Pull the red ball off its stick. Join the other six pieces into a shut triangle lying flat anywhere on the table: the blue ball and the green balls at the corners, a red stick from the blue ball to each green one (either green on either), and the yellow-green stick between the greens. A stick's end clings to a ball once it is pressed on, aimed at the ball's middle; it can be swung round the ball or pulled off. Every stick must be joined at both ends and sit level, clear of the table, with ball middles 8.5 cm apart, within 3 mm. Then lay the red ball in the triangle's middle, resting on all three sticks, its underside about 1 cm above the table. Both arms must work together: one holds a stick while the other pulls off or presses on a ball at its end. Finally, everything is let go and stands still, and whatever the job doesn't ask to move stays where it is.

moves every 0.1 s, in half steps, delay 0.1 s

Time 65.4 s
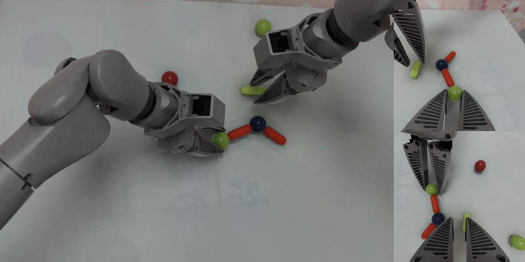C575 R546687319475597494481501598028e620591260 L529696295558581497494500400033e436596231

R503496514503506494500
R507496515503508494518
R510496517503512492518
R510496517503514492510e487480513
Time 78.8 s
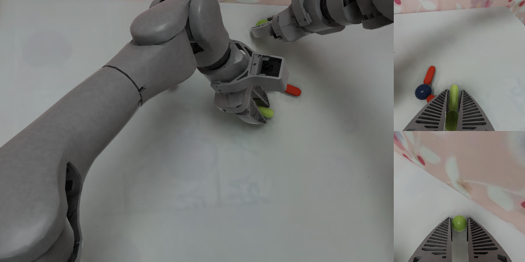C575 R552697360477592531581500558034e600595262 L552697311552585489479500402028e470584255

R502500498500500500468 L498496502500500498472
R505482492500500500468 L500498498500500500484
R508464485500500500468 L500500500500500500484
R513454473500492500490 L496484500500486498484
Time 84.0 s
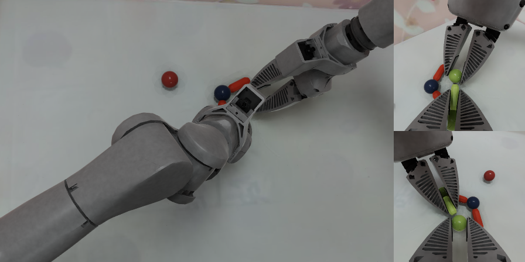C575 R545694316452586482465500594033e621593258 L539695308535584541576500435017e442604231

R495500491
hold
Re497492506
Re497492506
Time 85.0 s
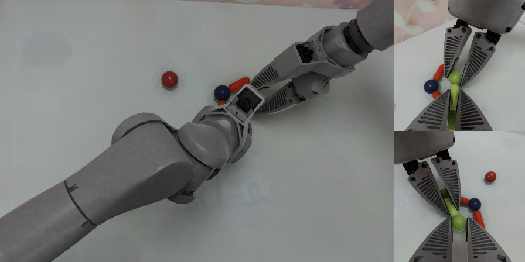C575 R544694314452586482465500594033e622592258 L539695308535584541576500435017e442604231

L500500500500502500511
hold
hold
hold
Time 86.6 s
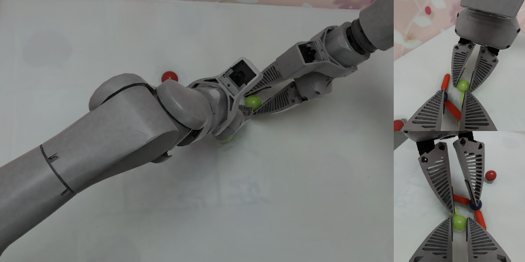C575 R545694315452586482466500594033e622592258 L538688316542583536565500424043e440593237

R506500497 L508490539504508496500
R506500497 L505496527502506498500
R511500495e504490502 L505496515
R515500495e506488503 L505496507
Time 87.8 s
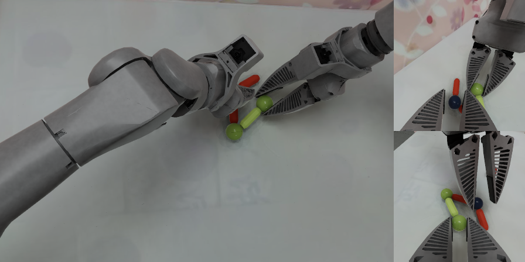C575 R551694315451586483466500594033e626590257 L539687323546582535561500421043e442589241

R502500496
hold
hold
hold
L511516507500502500484
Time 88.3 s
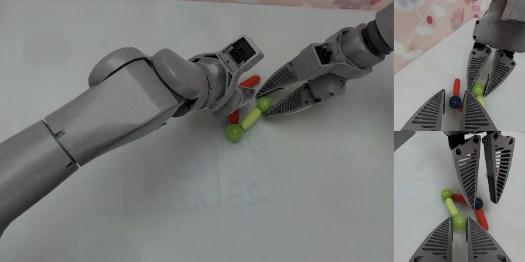C575 R551694314451586482465500594033e626590257 L539687323546582535561500421043e443589241

L521532512498504502484
L523538516498506502493
L524534520500506502500
L516524518
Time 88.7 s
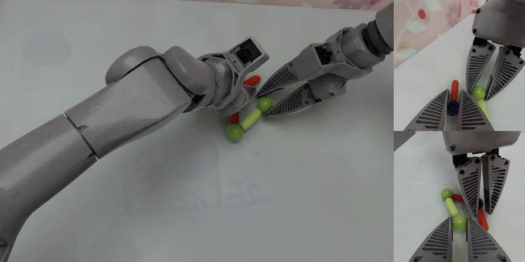C575 R551694314452586482465500594033e626590257 L543693325546582533558500419026e448590244

L513516511500502500500
L507512509
L506510505
L502504502
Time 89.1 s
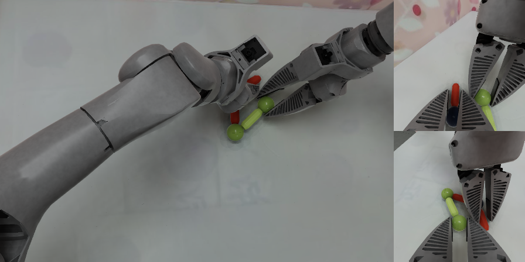C575 R551694314452586482465500594033e626590257 L545697327546583532557500418026e452591246

hold
L500500500500502500474
L500498500500502500474
L496498502500500500485
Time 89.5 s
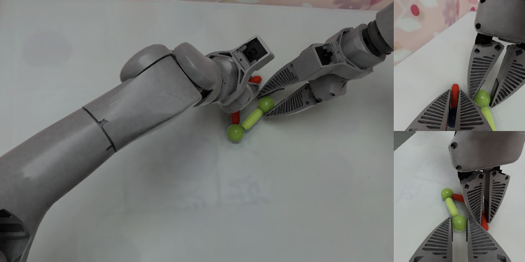C575 R552694314452586482465500594033e626590257 L546697327547582532556500417016e452591246

L496500502500500502485
L485490492507508493485
L475480484512516481490
L460488474510522483490
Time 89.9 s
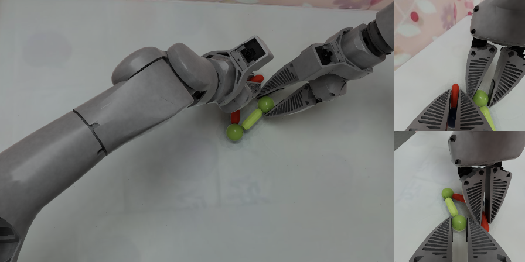C575 R551694314452586482465500594033e626590257 L546694326552579532552500415016e449590244

L459496470507524487490
L472496483505516492490
L475504488500518498490
L480506482500524500490
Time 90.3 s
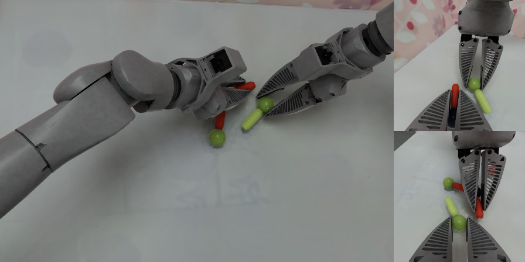C575 R551694314452586482465500594033e626590257 L541693321563573526538500408016e440589239

L480500494502520500490e504498502
L489498493502524500490
L495504487500528500490
L496502496500518502490
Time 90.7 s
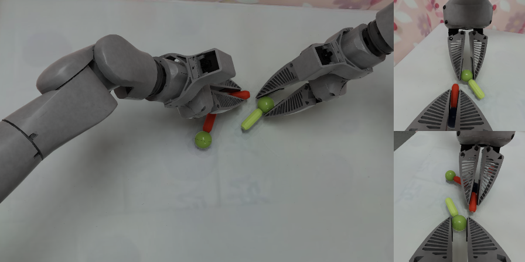C575 R551694314452586482465500594033e626590257 L538693317567573514521500402016e442588241

L500496500502520502490
L503498494500530500490
L502498502500520500490
L508498503502518500490
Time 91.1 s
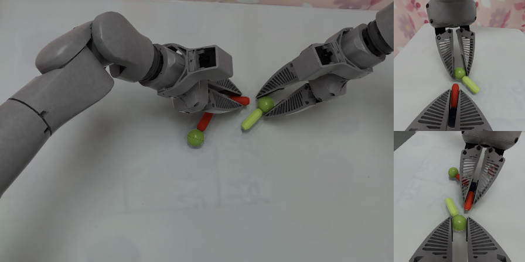C575 R551694314452586482465500594033e626590257 L538693316568573503504499400016e450587246

L506500497502526500490
L506498501502522500490
L506498505500510500490
L502500502
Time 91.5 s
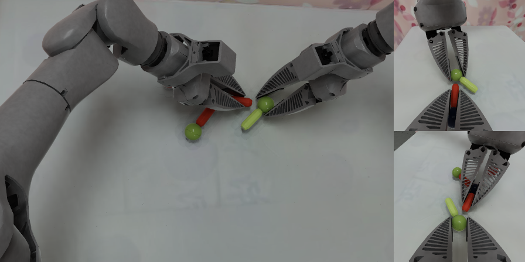C575 R551694314452586482465500594033e626590257 L539693315568573493490500400016e460587251

Le496500500
hold
L498506496
L498506498
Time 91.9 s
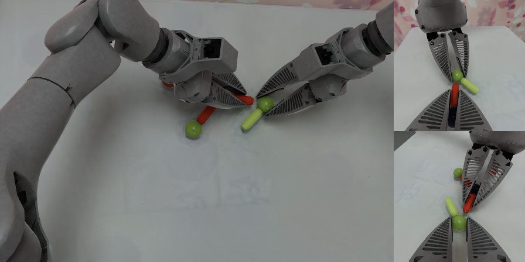C575 R551694314452586482465500594033e626590257 L540692316568573493490500401016e462587251

L498504498
hold
hold
hold
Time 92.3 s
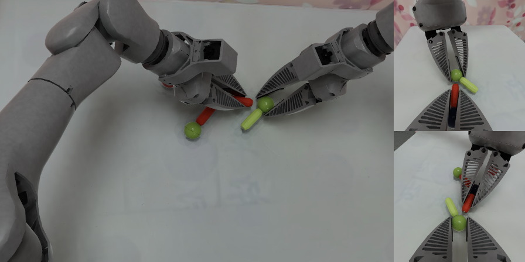C575 R551694314452586482465500594033e626590257 L539693315568573493490500401016e462587251

hold
L504502498
L508502497
L510502497
L506502497
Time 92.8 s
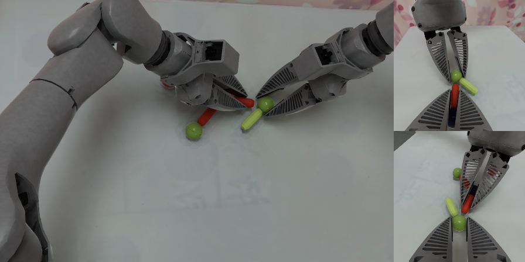C575 R551694314452586482465500594033e626590257 L540693315568573493490500401016e462588251

L508502497
L510502497
L514500497
L512500497
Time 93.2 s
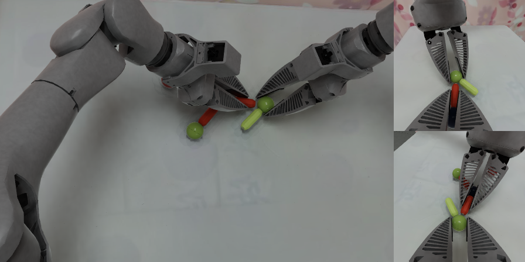C575 R551694314452586482465500594033e626590257 L541694315568573493490500400016e461588251

L510500497
L504500498
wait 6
R500504500 L502504500
R500510500 L502508500
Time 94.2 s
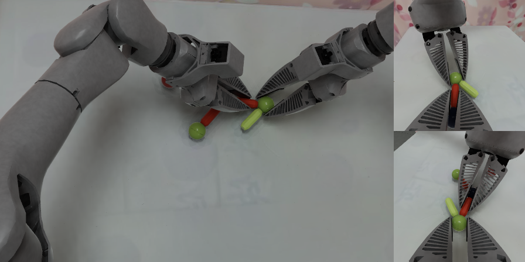C575 R551694314452586482465500594033e626590257 L542694315568573493490500401016e462588251

R498508498500498500514 L502506498500500500514
R498504496500498500514 L500504496500500500512
R500502498500500500513 L502500496500500500511
R502504498500500498505 L498502502
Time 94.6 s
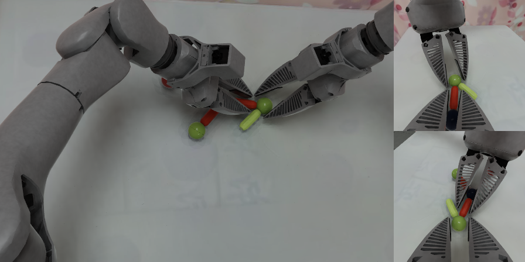C575 R551695314452586482465500594042e625590257 L543694315568573493490500401026e462588251

R502504498
R504502498
R504502500
R506502501
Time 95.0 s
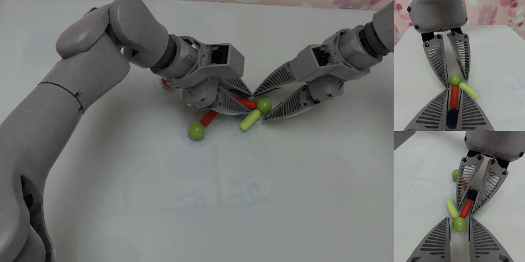C575 R551695314452586482465500594044e625590257 L543695315568573493490500400026e462588251

R504502500
R512486503 L486484501
R520468506 L474470501
R533450515498502500500 L451456511502496502500
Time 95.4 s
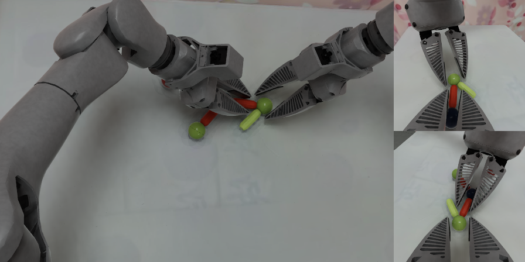C575 R552693314452586482465500594044e626589257 L541694314568573493489500401026e460587250

R538438524498506500500 L438446516501492506500
R534438540500512502500 L434458522501484512500
R532444547500516502500 L439474524503480514500
R528454543500516502500 L448484517501482514500
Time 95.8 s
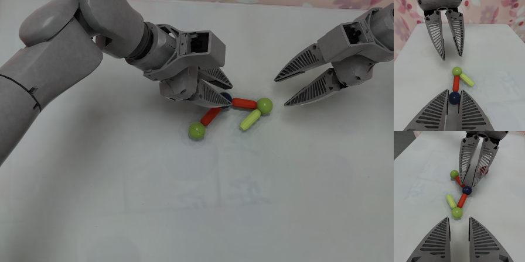C575 R560683320452586484469501595044e630584257 L530686316564577498496500400026e448582247

R528456547500518502500 L452492513499482514530
R529454553500522502500 L454494518500482516530
R527458549500520502500 L458494514501484514515
R514474525500510502500 L452494517498480516500
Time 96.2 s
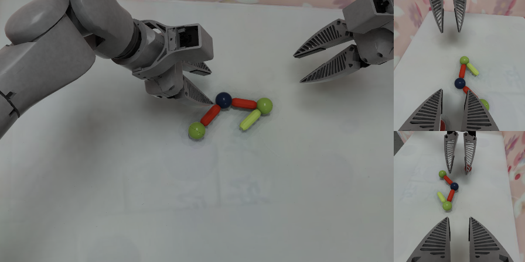C575 R566676329450586490482501598044e631582257 L521686319555584505508500400054e442577244

R501488508 L442498518496476522500
R494492501 L446496519496476520500
R494492501e502486502 L456492518496480516500
R494492501e502484502 L463494512497484514500
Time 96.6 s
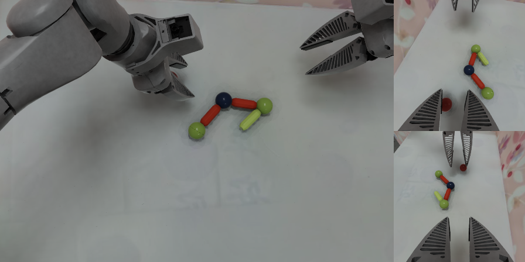C575 R568675331450586491485501599044e631581258 L510686322542590510524500403055e440574244

R493490507 L481494508499490508500
L487494507499492506500
L485496507497492506500
L487494507497492506500
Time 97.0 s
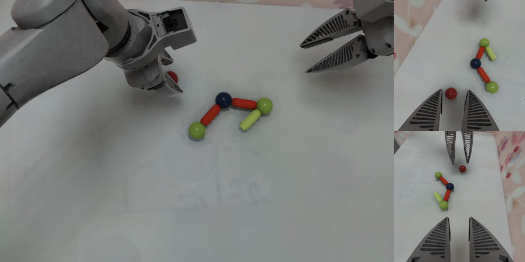C575 R567673331450586492485500599044e631579258 L505686323535593511531500405055e440572245

L487496505498492504500
L487496505500494504500
L489496507500494504500
Re502486502 L491496505
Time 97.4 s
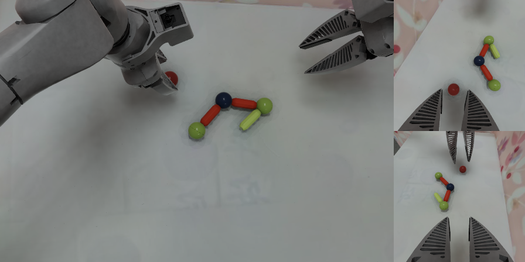C575 R567674331449586492485501599044e631579258 L502686324531594512535500406055e442571246

Re502486502 L491496505498496504500
R497492508 L489498505498494504500
R500498500 L495496506
R502504496 L498496504
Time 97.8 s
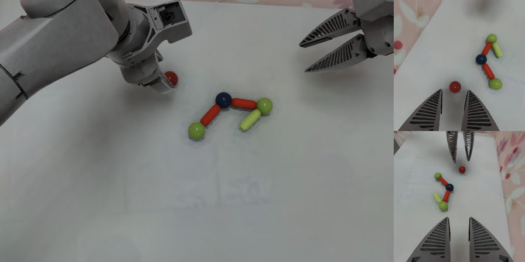C575 R567673332449586492485500599044e631578259 L500686325529595511538500407055e443571246

R502504496 L500496504
R502502496 L500496504
L500496504
L500496504
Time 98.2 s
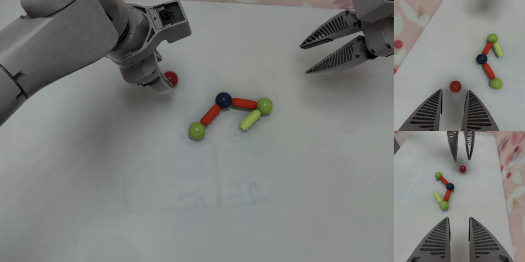C575 R567673331449586492485501599044e631577259 L500686325528595511538500407055e443571247

L500496502
hold
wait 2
R487508487503488494500 L526498503505492494500
R475516471503478490500 L550498505507484487500
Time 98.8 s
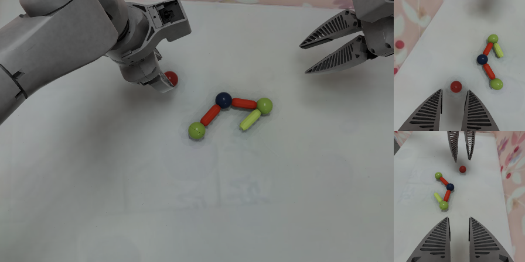C575 R567674331450586491484500599044e631577259 L501685326529595513540501408055e442572246

R467518465503470486500 L561510492506478484500
R467520465503470486500 L565516488506476482500
R475512471503478490500 L550520483503484488500
R475516467505476488500 L545524472503480490500
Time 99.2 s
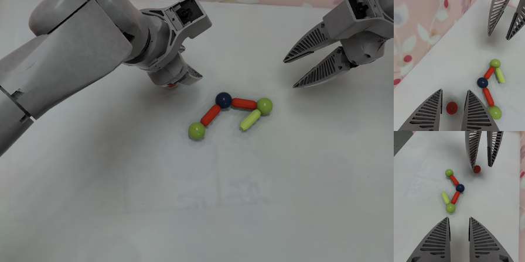C575 R560677324459590485467500594044e626576261 L513683328537590525553501415055e439580242

R469520465507470487500 L553514471507470487500
R462520460507466487500 L542528438505468488500
R462522460508466485500 L527540414501468492500
R465518464507470487500 L510544402496470496500
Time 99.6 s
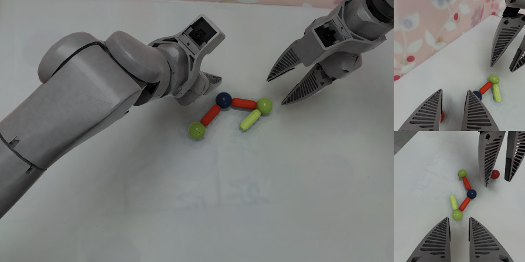C575 R554681316470594482448500585044e622574264 L520682325537584540571502430055e437595232

R472514473507474491500 L500542398496474498500
R480514478507480493500 L497536407496478498500e493558427
R485510485507486495500e483480508 L498532417494482497500e487532444
R493506491505490494500e485480507 L485518448498484500500
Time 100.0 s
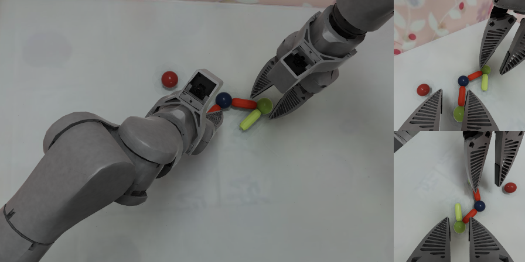C575 R549685310479596481434500575044e618572265 L520686309530583546583500445055e436611217

R488498497502492496500 L490514457500488500500
R490500495502494498500 L496512461498490500500
R498504496 L497510468498492500500e483488488
L500508478e476474502
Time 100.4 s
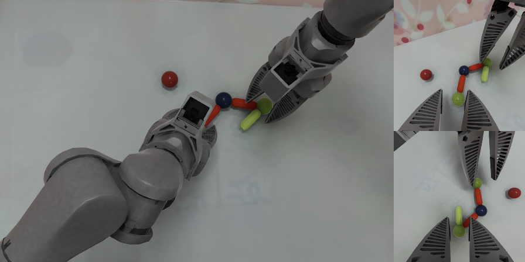C575 R546685309481597482431500572044e616569266 L518688301526584548588500452055e435614210

R504504502502496496500 L486498497502494500500
R504504502 L493498493502494500500
R502502500 L499504486500494500500
R504504500502498498500 L500506484e488486499
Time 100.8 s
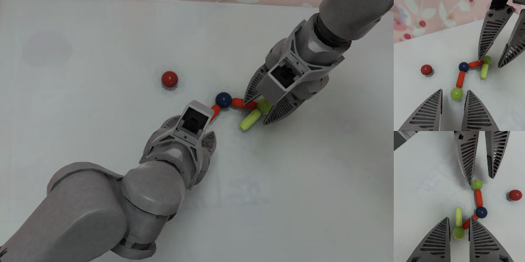C575 R546685308482597482430500571044e615569267 L516689299524584550590501456055e432611209

R504504502 L501504486498496498500e484480502
R504504502502496496500e494490503 L490496497
R504502502e492488503 L494498495502496500500
R496496504 L501502494
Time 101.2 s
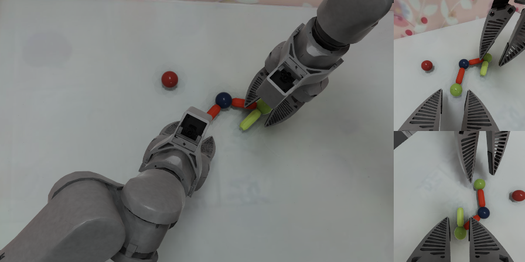C575 R546686307484597482428501570044e615568267 L516689297523584550591500458055e430610209

R500498504 L503504494
L502502496
hold
L502502496
hold
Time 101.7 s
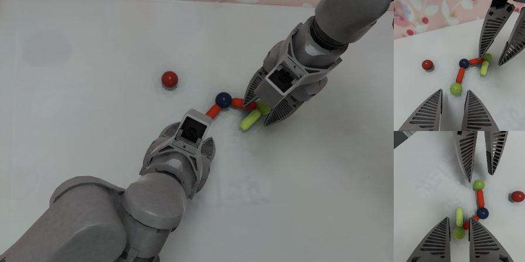C575 R546686308484597483428501569044e614568267 L516689296523584550591500459055e430610208

hold
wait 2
R496520498500500500483
R494538495500500502483
R495552487498500500492 L503514508
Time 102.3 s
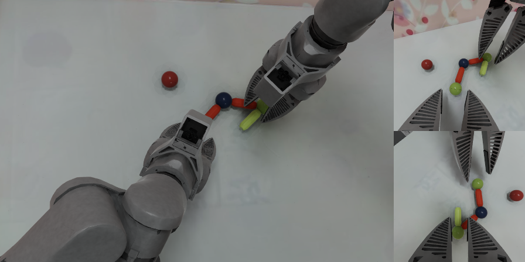C575 R545687308483597483428500570031e614569267 L516689296523584550591500459055e430610208

R497554488 L506528517
R497542490 L508528521
R501532490 L508522523
R503522492 L506516519
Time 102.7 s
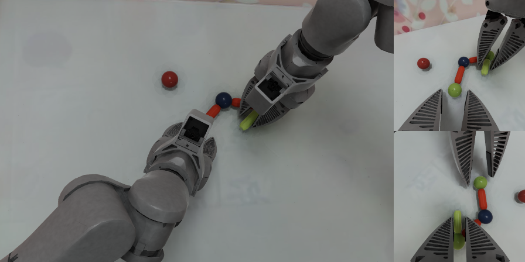C575 R544695307483597483429500570026e611574267 L517695298523584550591500458055e432612209

R503518494 L504510517
R502512496 L503506512
R502510496 L501504510
R502504496500500500474 L499498508500500500460
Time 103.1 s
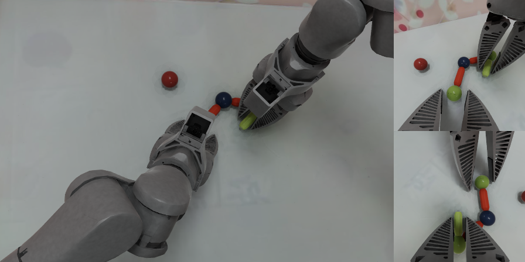C575 R544697307483597483429500570026e611575267 L518697300523584550591500458055e433612210

R502502496500500500474 L499492506500500500460
R504502496500500500485 L500494504500500500465
R504502498500500500485 L500496504500500500468
R504498498498502502485 L506494503502500498468
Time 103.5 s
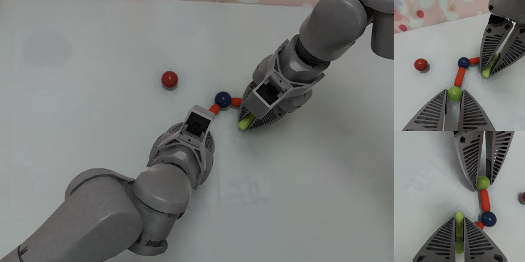C575 R544697306483597483429500570016e611575267 L518697300522584550591500459033e433612211

R504496498496502504490 L510492503504500498468
R504492496493504505490 L514492501506502497490
R503490492491506507490 L516492500506502497490
R501494492493508505490 L520496498506502497490
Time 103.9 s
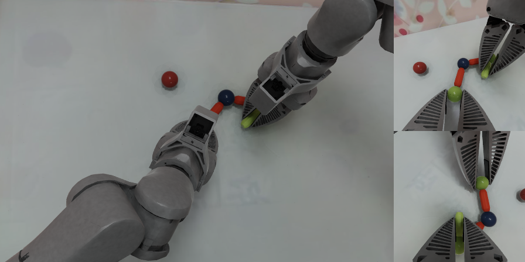C575 R545696307480596481430500571016e613576266 L520695301524582552591500458033e433613210

R503500494498508502490 L524500500506502497490
R501502494498508500490 L526500499509502495490
R500498498498508500490 L530498499509502495490
R504498502500508500490 L532500497509502495490
